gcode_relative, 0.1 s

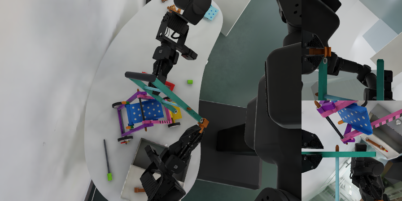R 356 -30 308, 11 97 -21, -61 24 75, 12. L 189 67 303, -46 -86 22, 72 -22 65, 14. Camera 329 160 963, 5 -23 -97, -98 -21 0

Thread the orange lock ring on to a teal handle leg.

T1 G91 G1 X0.0 Y0.0 Z0.0 A0.0 B0.0 C0.0 S0.0
T2 G91 G1 X2.6 Y-0.4 Z1.7 A0.0 B0.0 C0.0 S0.0
